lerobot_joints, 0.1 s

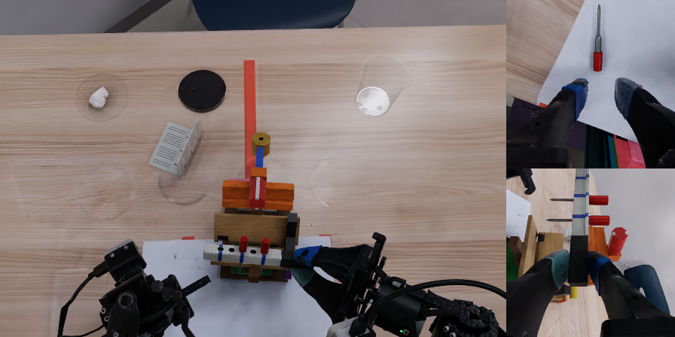R joints -9 50 -34 98 -30 0 32, 227 -54 186, 48 85 -21, 59 -13 80, 15. L joints 10 2 4 96 1 34 83, 182 132 43, 3 2 -100, 48 -88 0, 23. Camera 125 2 814, 33 -1 -94, -3 -100 0
{"right_j1.pos": -9.4, "right_j2.pos": 50.0, "right_j3.pos": -33.8, "right_j4.pos": 97.8, "right_j5.pos": -30.5, "right_j6.pos": 0.0, "right_j7.pos": 31.9, "right_grip.pos": 16, "left_j1.pos": 9.6, "left_j2.pos": 2.0, "left_j3.pos": 4.4, "left_j4.pos": 96.3, "left_j5.pos": 1.2, "left_j6.pos": 33.7, "left_j7.pos": 83.1, "left_grip.pos": 24}

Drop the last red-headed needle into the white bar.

{"right_j1.pos": -9.4, "right_j2.pos": 50.0, "right_j3.pos": -33.8, "right_j4.pos": 97.8, "right_j5.pos": -30.5, "right_j6.pos": 0.0, "right_j7.pos": 31.9, "right_grip.pos": 0, "left_j1.pos": 9.5, "left_j2.pos": 2.3, "left_j3.pos": 3.7, "left_j4.pos": 93.3, "left_j5.pos": -0.5, "left_j6.pos": 33.3, "left_j7.pos": 79.5, "left_grip.pos": 26}
